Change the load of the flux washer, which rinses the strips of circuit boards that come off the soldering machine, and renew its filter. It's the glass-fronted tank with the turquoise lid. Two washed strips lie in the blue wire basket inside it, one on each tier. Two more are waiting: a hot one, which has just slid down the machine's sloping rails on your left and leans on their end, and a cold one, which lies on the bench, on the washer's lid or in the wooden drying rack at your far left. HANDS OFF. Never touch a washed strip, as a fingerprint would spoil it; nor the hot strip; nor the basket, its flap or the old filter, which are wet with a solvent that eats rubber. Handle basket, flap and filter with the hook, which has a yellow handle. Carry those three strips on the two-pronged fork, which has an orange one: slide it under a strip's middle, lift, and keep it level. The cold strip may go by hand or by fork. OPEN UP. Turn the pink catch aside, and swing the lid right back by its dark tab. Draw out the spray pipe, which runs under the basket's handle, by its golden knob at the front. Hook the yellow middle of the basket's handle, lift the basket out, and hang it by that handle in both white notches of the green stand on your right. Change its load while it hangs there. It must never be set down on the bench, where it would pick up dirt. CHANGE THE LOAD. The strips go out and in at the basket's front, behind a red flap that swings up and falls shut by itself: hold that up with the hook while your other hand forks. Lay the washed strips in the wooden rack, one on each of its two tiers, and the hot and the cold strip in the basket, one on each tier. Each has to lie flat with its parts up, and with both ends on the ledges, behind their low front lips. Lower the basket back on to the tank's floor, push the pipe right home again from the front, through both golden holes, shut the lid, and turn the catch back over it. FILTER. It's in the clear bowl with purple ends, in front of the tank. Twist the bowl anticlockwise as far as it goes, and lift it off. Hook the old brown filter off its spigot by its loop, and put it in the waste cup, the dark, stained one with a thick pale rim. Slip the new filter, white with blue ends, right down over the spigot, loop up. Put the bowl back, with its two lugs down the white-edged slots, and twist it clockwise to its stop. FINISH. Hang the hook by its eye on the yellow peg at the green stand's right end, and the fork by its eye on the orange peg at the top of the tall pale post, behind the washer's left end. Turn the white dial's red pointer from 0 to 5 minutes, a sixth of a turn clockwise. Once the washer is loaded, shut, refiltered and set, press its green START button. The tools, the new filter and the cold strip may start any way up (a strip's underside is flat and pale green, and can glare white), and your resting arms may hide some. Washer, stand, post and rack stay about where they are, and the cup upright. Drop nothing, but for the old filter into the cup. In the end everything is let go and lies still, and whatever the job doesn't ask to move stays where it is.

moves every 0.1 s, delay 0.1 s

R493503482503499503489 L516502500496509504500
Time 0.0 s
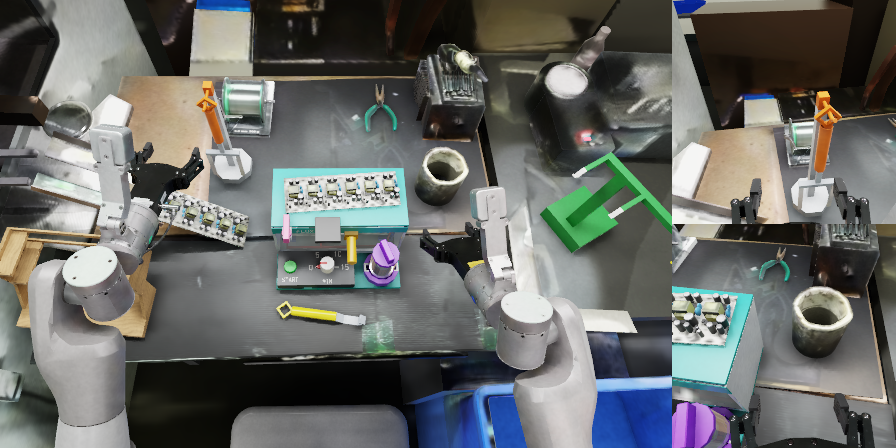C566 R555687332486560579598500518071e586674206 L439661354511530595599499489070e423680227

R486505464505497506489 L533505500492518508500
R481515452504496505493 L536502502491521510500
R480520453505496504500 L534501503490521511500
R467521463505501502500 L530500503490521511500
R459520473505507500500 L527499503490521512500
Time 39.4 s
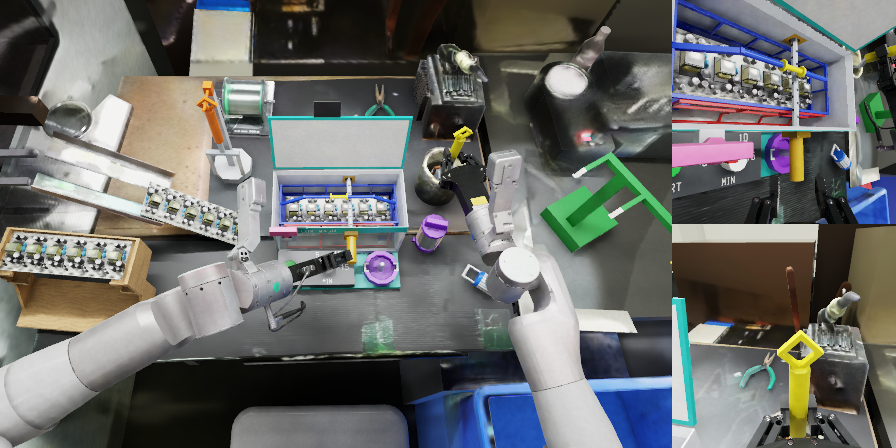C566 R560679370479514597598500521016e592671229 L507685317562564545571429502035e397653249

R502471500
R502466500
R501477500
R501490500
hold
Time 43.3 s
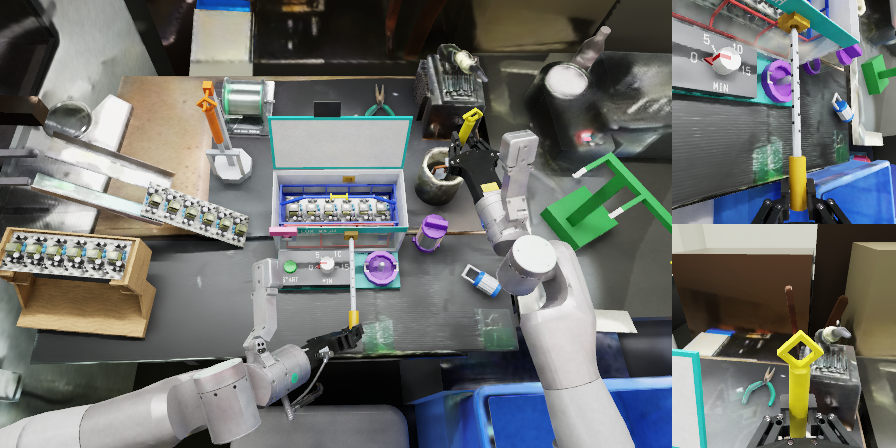C566 R560668369479514597598500521016e594669229 L514691288562564545571430502015e397662237

L500501494
L500501497
hold
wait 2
L500500494
L499500490
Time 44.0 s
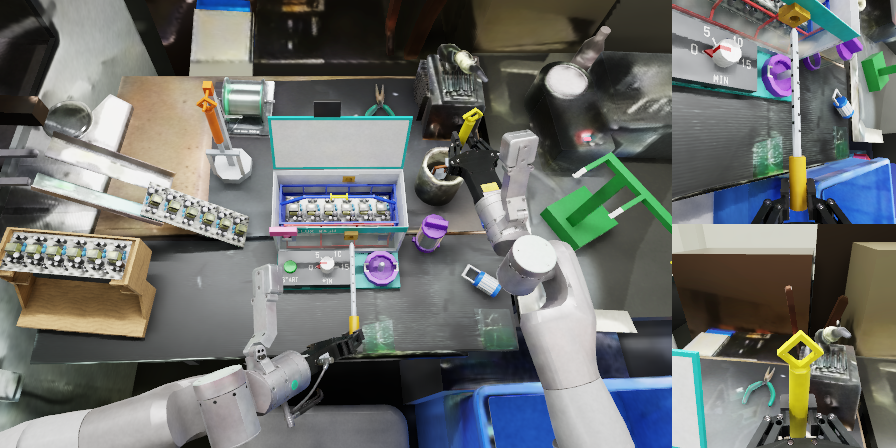C566 R560668369479514597598500521016e594669229 L514691286562564545571430502016e397662237

L496504493504509504490
L491507498507517508490
L486508506509519510490
L485509507509518510490
L482511508509518511490
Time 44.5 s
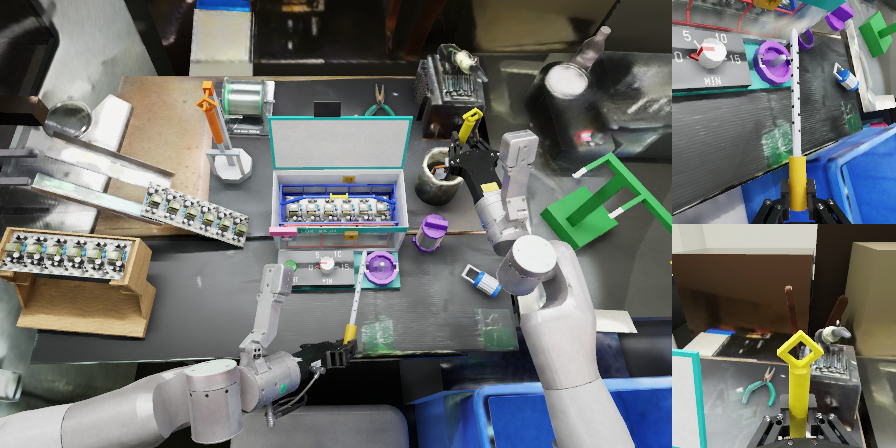C566 R560668369479514597598500521016e594669229 L511694283565567536576438478016e392656237

L481512508509518511490
L480512510508518511490
L480513509507519511490
L481511510508519511490
L483511509508518511490e501494507
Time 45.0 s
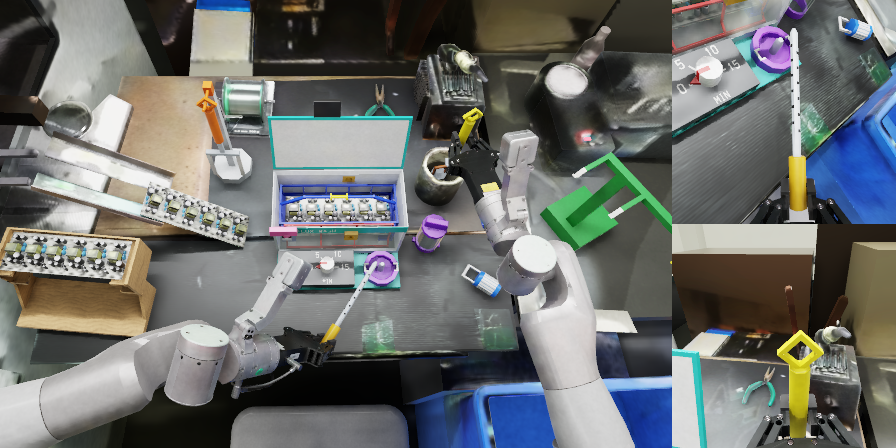C566 R560668369479514597598500521016e594669229 L502701285561575524572458445015e388648241

L485510508508518511490e502495509
L487510507508518511490
L487510507508519511490
L487510507508519510490
L485511509508518510490
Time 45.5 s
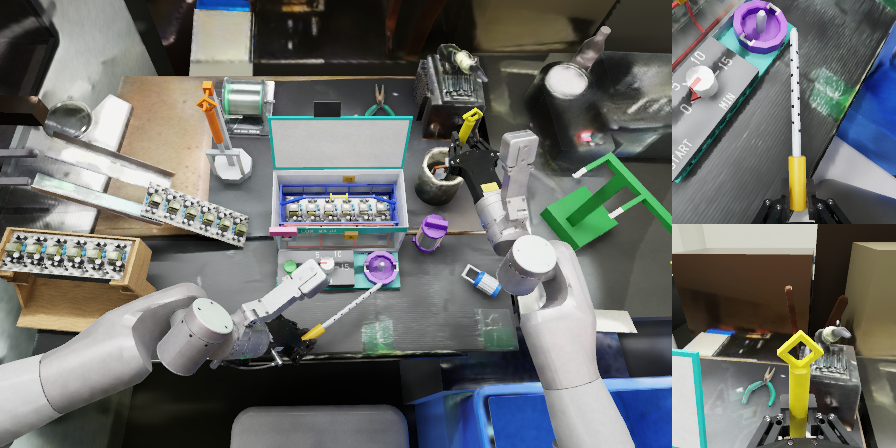C566 R560668369479514597598500521016e594669229 L494707288552584515554482418015e389644246

L483512508508518511490
L484513508507517510490e502476518
L485514508506515509490e503476518
L490513507504508506490
L496511503502503502490
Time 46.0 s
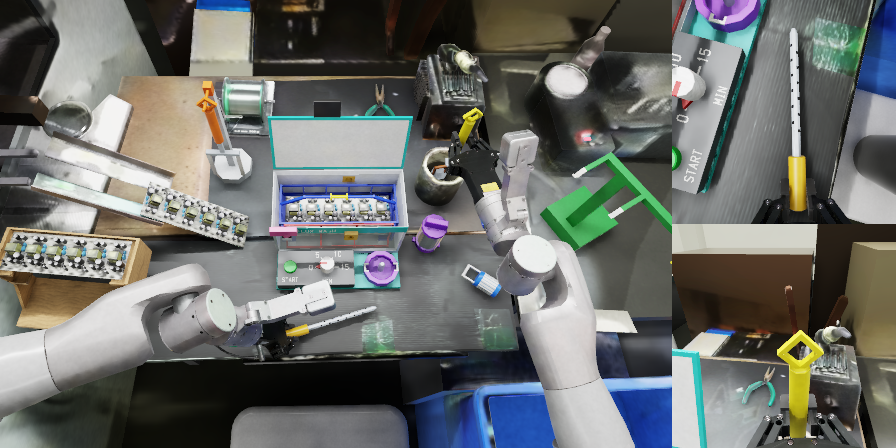C566 R560668369479514597598500521016e594669229 L486714291541590512530499405015e389635253

L500506501500501500519
L500503500499500500519
L501500500500500500516
hold
hold
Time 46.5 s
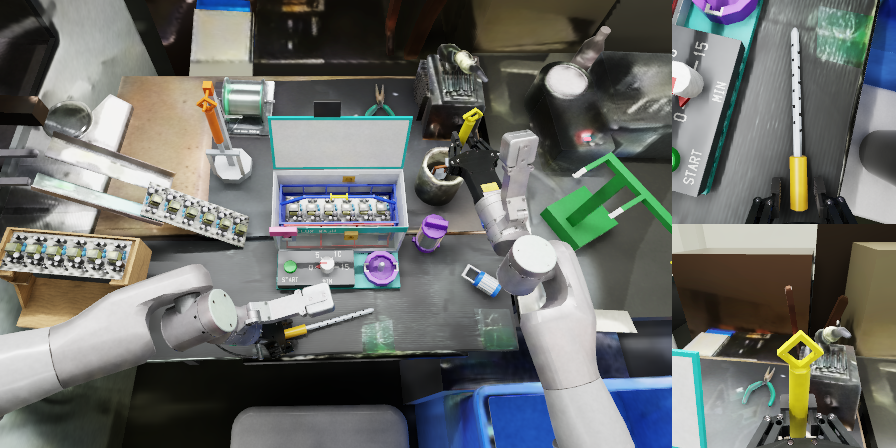C566 R560668369479514597598500521016e594669229 L485716292540591512529500404033e390634254

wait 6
L491483502502503503500
L483467505503507505500
R484491491500503500490 L480463520508515509500
R469482482500505500490 L480470529512521513500
R454476477 L480473535513524514500
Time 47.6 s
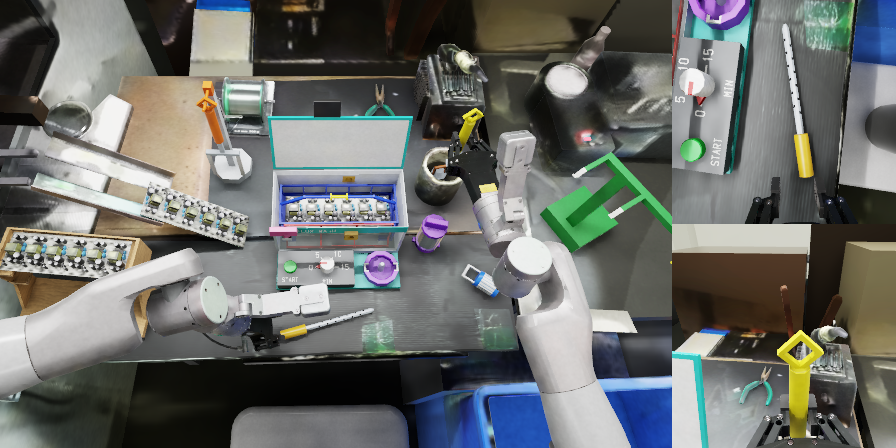C566 R558666367484515598599499517016e592670229 L479706295533594512512508401033e389625256

R455478478500501501490 L478474538512524514500
R454483477500502501490 L475475544511524514500
R451487476501502501490 L475475547510524514500
R450495477500503501490 L476475549510524513500
R449499479500504501490 L478475550510525513500
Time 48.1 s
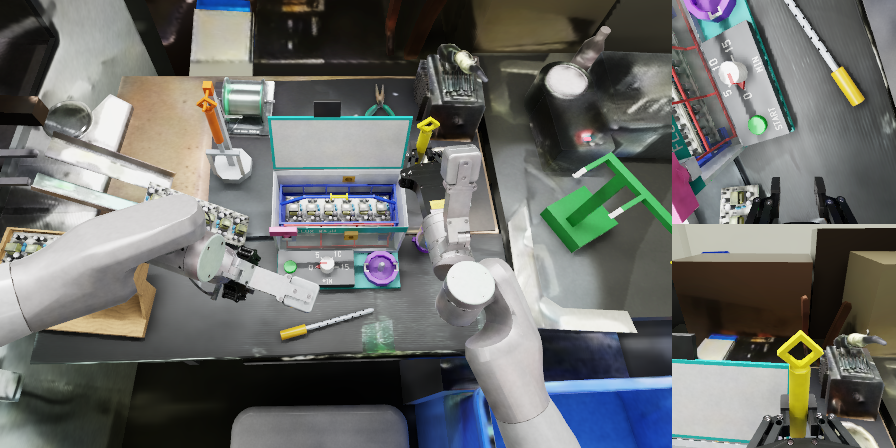C566 R537657356490514598599499511016e581676227 L468694313517597517464523409033e394606263

R447499481500504501490 L482475549510525513500
R446499483500504501490 L486475548510524513500
R446500483500503501490 L488474546510524513500
R446502483500502501490 L489474546510524513500
R466502490 L488474547511524513500
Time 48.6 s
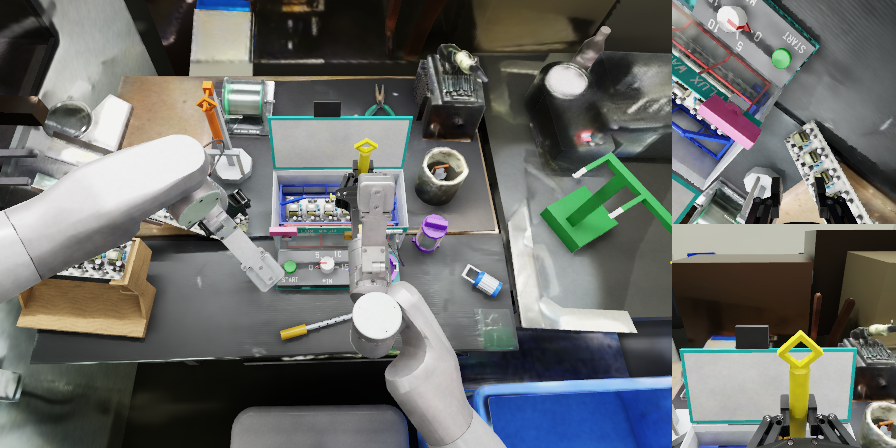C566 R514657346499514599600499502016e564680226 L461683337505596529423522440033e402596267

R486501497e503498510 L486474548511524513500
Re513497512 L484475547510524513500
R499498501 L483475547509524512500
L485474544509525512500
L486473542508525512500
